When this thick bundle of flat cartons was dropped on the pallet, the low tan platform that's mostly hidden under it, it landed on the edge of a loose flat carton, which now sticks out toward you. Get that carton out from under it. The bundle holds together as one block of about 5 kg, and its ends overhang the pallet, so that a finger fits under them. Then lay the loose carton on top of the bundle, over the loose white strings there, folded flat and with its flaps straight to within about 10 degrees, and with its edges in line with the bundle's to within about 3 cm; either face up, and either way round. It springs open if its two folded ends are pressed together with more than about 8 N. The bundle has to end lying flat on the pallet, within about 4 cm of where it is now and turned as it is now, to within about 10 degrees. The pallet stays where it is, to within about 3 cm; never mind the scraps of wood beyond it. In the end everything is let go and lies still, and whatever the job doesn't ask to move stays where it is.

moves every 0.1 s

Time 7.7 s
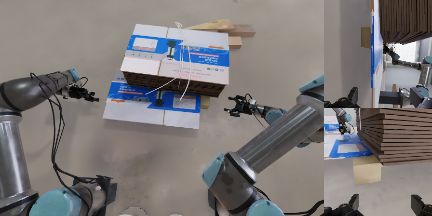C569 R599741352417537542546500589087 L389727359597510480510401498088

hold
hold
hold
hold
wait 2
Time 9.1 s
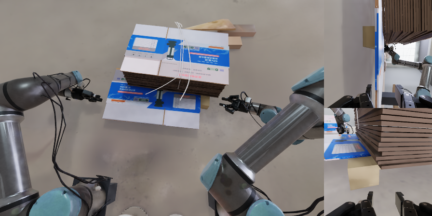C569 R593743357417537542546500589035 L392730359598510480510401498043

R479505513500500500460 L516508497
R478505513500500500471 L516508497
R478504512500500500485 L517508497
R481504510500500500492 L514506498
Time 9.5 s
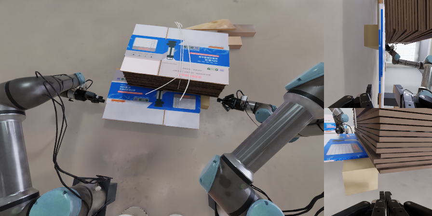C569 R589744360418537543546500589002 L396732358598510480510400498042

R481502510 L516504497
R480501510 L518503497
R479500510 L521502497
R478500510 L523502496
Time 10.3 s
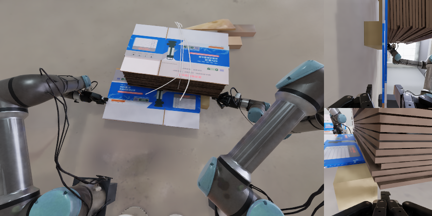C569 R580743364417537542546500589000 L404734356598510480510400498042

R497491501 L520499497
R499490501 L515499498
R500489501 L511499498
R500489500 L507499499
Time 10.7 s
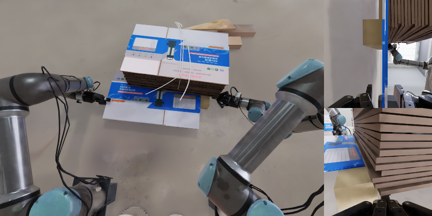C569 R580741364417537543546500589000 L408734355598510480510400498042

R500490500 L504499500
R501490500 L503498500
R501490499 L502498500
R501490500 L501498500
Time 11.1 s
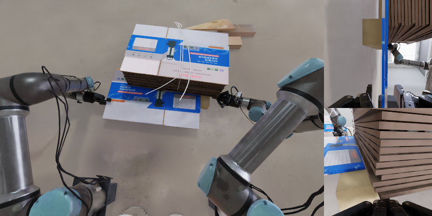C569 R580740364417537542545500589000 L409734355598510480510401498042

R502488501
R503488501
R503488501
R503488501
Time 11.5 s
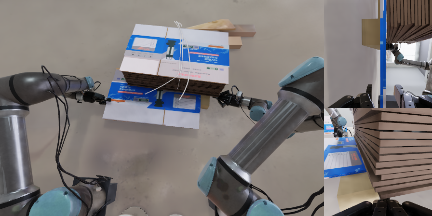C569 R580737364417537542545500589000 L409734355598510480510401498042

R503489501
R502491501
R502491501
R500500500
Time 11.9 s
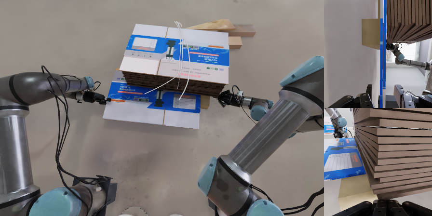C569 R580736364417537542545501589000 L409734355598510480510401498042

hold
R500504501
R499508502
R499513502
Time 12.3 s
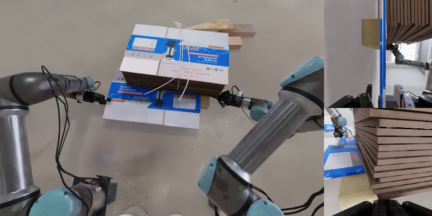C569 R580737363417538542545500589000 L409734355598510480510401498042

R498516502
R499512502
R499515501
R499512500
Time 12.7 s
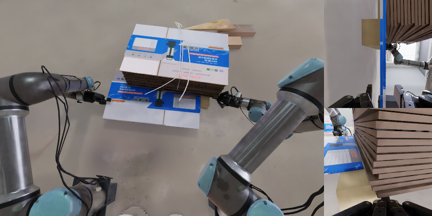C569 R580740364418537543546500589000 L409734355598510480510401498042

R499509500
R499505500
R499503500
hold
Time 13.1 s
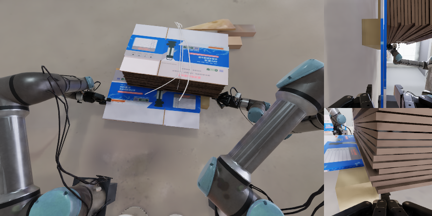C569 R580742364418537543546500589000 L409734355598510480510401498042

hold
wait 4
R501497501499500500500
R501494501
R502492502
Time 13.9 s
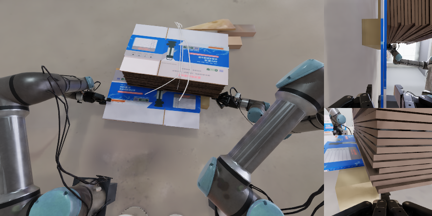C569 R580742364417537542546500589000 L409734355598510480510401498042

R502490502
R502490501
R502490500
R502491500
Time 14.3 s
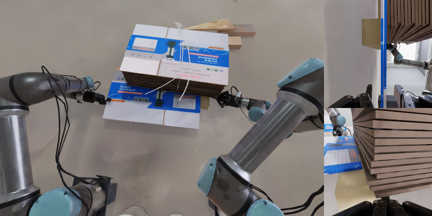C569 R580740364417537542546501589000 L409734355598510480510401498042

R503491499
R503491499
R503492499
R503492499
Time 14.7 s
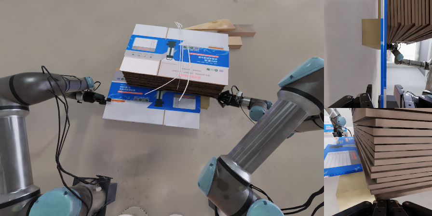C569 R580738364417538542546501589000 L409734355598510480510401498042

R503492499
R504491500
R504489500
R504490501
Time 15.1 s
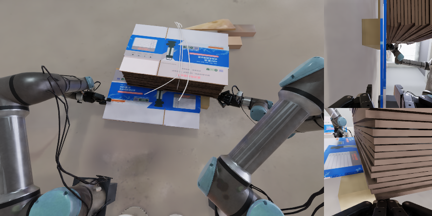C569 R580737363417538542545501589000 L409734355598510480510401498042

R504490501
R504492501
R503493501
R503495501
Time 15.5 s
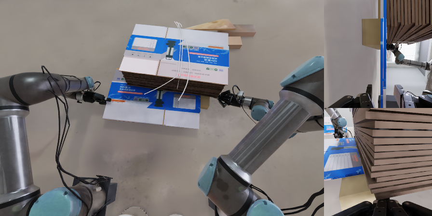C569 R581736363417538542545501589000 L409734355598510480510401498042

R503495501
R503496502
R503496502
R502496502
R502496502
R503495502
R503493502
R503490502
R503488502
R503487501
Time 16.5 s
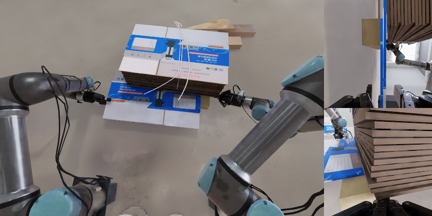C569 R581735363417538542545501589000 L409734355598510480510401498042

R503486501
R503486501
R503486501
R503487501
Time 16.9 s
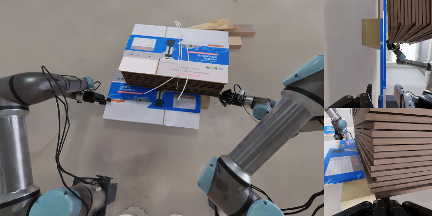C569 R581732363417538542545501589000 L409734355598510480510401498042

R503487502
R502490502
R502492502
R502494502
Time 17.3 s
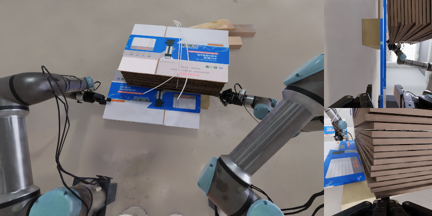C569 R581731363417538542545501589000 L409734355598510480510401498042

R502495502
R502495502
R502496501
R502497501
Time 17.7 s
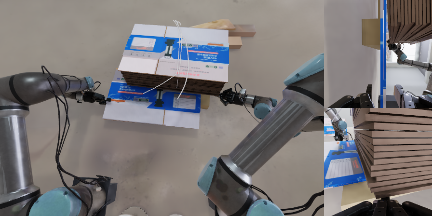C569 R582730363417538542545501589000 L409734355598510480510401498042

R501498501
hold
hold
hold
hold
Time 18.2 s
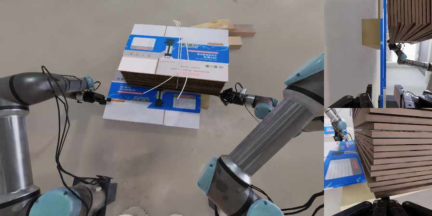C569 R582729364417538542546501589000 L409734355598510480510401498042

L500500500500500500460
L500500500500500500460
L500500500500500500460
hold
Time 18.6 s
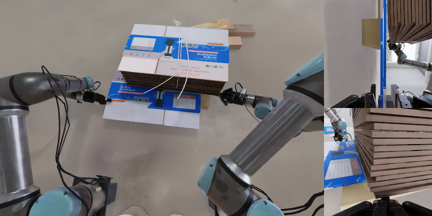C569 R582729364418538542546501589000 L409734355598510480510401498023

L500500500500500500471
L500500500500500500485
L500500500500500500485
L500500500500500500485
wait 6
L498498498500500498490
L496497496499500496490
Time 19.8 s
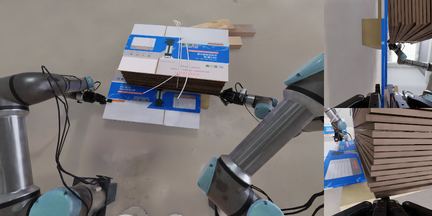C569 R582729364418538542546500589000 L409734355598510480509400498015

L493494492498500493490
L489493488498500491490
L486492485497500489490
L489494488498500492490
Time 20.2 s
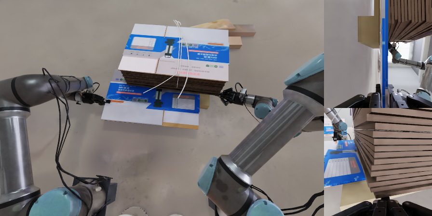C569 R582729364418538542546500589000 L407732353598503480503400499014

L487495487498500494490
L486497486499500496490
L485498485499500497490
L483499483
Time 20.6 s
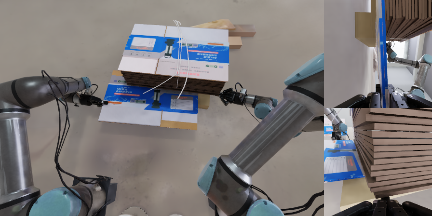C569 R582729364418538542546500589000 L404731350598499480499400501014

L482499482
L482499482500500498490
L486499485
L486499485
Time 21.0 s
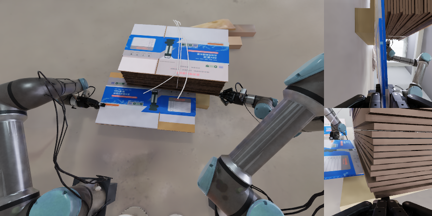C569 R582729364418538542546500589000 L400731346598497480497400501014

L485500485
L484500484
L483500483
L482500483
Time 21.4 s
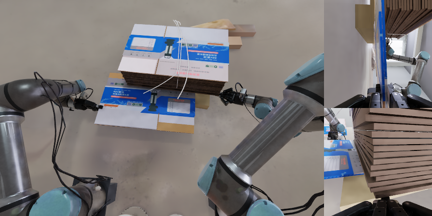C569 R582729364418538542546500589000 L396731342598497480497400501014

L481500483
L481499483
L484499486
L484499486
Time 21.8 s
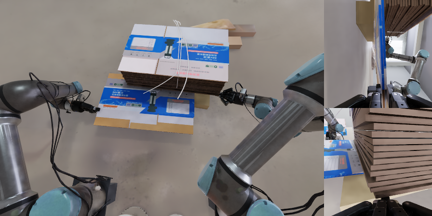C569 R582729364418538542546500589000 L392731338598497480497400501013

L483499486
L482499485
L481499485
L480499484
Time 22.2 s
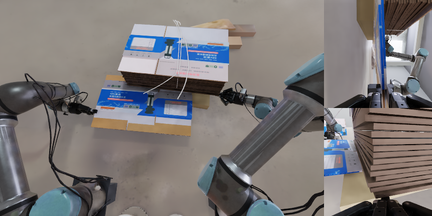C569 R582729364418538542546500589000 L388731335598497480497400501013

L480500484
L480500484
L483500486
L483499486500501500490
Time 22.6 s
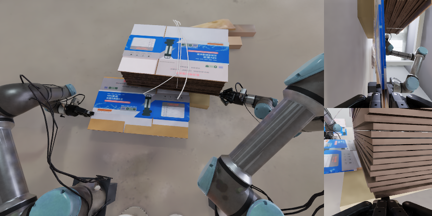C569 R582729364418538542546500589000 L384731331598497480497400501013

L483499486
L482499485
L481499485
L480499484
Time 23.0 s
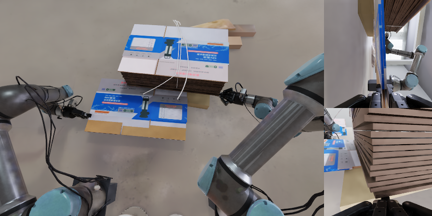C569 R582729364418538542546500589000 L380731328598497480497400501013

L480499484
L480500484
L483500486
L484499485500501500490
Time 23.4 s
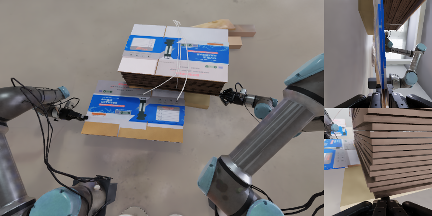C569 R582729364417538542546501589000 L375731324598497479497400500013

L485499484
L485498482499502500490
L485498481
L484498480499503500490
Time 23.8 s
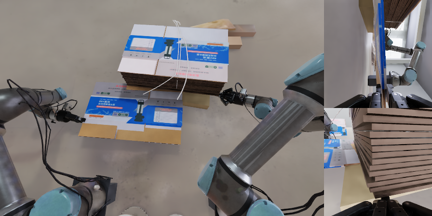C569 R582729364417538542546501589000 L372731320598497478497400501013

L484497480
L485497481
L482488473500503500490
L478479465500504500490
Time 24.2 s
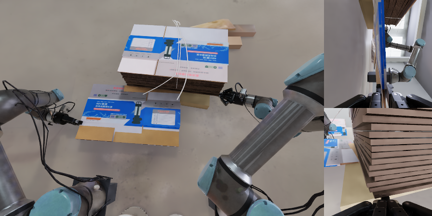C569 R582729364417538542546501589000 L368729315597496476497400501013

L476465462500503500490
L476453461
L477443463
L478437464
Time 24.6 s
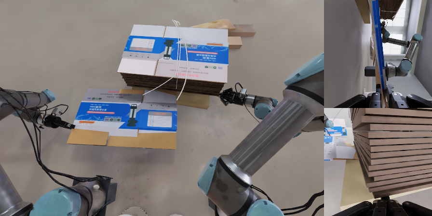C569 R582729364417538542546501589000 L363722308597497474497400501013

L482433470
L485430476500501500490
L490427483
L494425490
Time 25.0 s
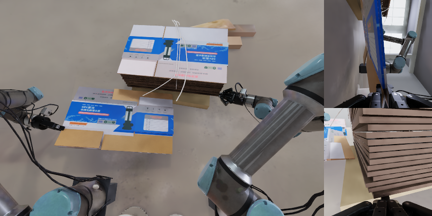C569 R582729364417537542546501589000 L359703301596497474497400501013

L499423495
L502423499
L509425506
L515426512
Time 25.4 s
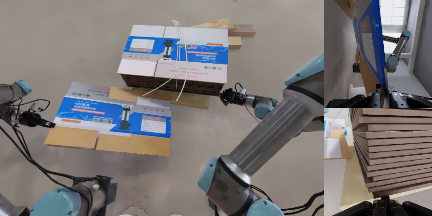C569 R582729364417537542546501589000 L359685300596497473497400501014

L521428517
L525430521
L527431523
L528432523
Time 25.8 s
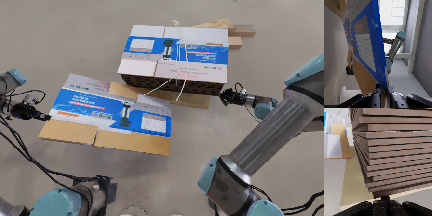C569 R582729364417538542546501589000 L364669305596497473497400501014

L525441520
L521450517
L515466512
L509479508
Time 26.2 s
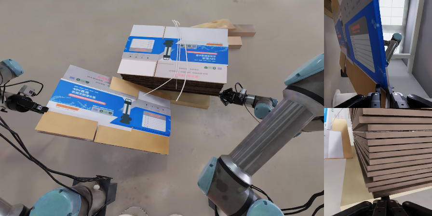C569 R582730364417538542546501589000 L369656309596497473497400501015

L505488504
L503494502
L502496501
L501498501
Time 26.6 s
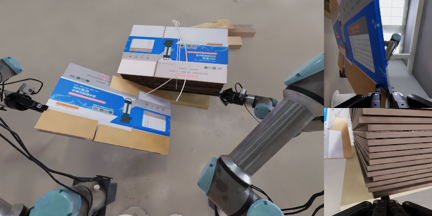C569 R582730364417538542546501589000 L370654310596497473497400501015

hold
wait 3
R500506500 L498500499
R500512500 L496500498
R500518500 L495500498
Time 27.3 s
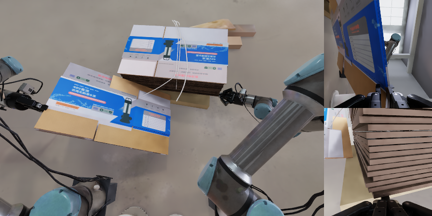C569 R582731364418538542546501589000 L370654310596497473497400501015

R500516500 L495500498
R500518499 L494501498
R500520499 L494501497
R500522499 L493501497
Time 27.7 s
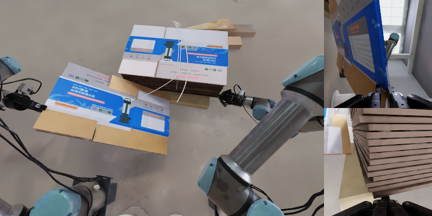C569 R582735364418538542546501589000 L369654310596497474497400501015

R500524500 L493501497
R500521500 L493501497
R501521499 L494501497
R502521498 L495502498
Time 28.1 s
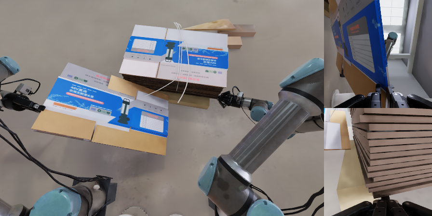C569 R582740364417538542546501589000 L368654309596497474497400501015

R503523498 L495502498
R504522497 L496502498
R508518493 L497501498
R512512491 L498501499
